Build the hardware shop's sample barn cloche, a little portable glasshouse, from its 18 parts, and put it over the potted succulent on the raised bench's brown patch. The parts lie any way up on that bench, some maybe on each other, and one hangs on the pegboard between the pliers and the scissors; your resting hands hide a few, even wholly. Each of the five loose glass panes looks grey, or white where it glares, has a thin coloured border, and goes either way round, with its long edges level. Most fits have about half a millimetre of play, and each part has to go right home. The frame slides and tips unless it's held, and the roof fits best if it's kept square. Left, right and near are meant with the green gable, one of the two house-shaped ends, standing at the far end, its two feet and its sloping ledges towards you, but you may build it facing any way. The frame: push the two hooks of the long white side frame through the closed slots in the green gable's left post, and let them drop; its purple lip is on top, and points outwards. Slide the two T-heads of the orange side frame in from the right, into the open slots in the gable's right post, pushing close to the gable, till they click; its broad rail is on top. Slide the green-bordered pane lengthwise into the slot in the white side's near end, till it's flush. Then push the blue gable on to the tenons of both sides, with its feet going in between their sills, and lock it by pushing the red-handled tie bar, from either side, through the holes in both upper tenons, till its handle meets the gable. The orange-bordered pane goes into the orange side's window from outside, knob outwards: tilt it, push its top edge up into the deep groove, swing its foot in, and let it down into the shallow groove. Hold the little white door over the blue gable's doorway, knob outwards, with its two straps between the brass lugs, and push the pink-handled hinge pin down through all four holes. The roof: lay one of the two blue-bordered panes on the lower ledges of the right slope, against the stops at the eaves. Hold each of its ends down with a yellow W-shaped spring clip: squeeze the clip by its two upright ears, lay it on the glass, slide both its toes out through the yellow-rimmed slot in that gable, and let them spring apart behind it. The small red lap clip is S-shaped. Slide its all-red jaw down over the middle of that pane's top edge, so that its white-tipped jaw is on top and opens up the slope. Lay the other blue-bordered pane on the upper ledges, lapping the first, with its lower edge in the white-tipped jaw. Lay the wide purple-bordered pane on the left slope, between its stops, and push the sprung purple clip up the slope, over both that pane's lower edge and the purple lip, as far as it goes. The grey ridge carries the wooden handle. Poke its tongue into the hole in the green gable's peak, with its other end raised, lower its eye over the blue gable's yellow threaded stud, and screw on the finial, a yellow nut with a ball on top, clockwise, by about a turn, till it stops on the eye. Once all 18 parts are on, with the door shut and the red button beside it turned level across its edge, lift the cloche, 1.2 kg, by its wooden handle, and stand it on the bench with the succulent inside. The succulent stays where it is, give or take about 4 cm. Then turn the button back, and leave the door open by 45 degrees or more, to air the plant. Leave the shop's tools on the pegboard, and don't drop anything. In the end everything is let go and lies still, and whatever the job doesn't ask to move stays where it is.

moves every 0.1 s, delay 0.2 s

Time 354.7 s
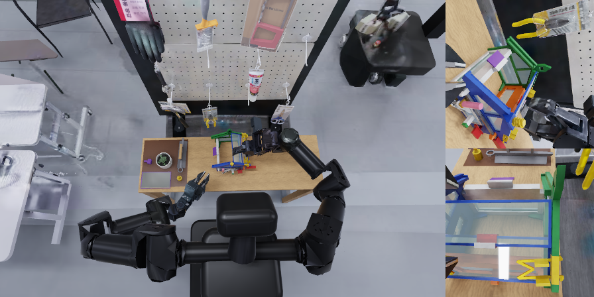C572 R521789338450586496586550506075e604734287 L477792312548544576583504445029e387719240

R518479501 L469494503494511513540
R518485500 L469497504494510513540
R517489501 L469498504495510513533
R516493501 L468501503494510513517
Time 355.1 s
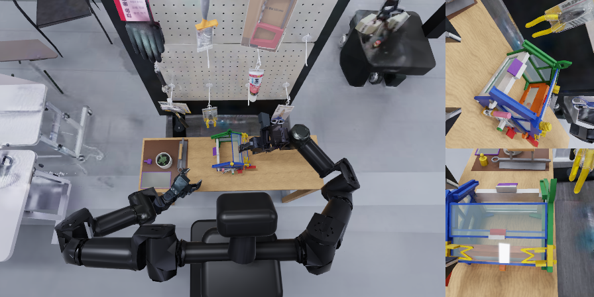C572 R529780338450586496586550506075e610730286 L464791312550561562571512431088e382704238

R516495500 L467502504494510513506
R509497500 L467504504494510513500
R503499501 L466506504494510514500
L466507505494510514500
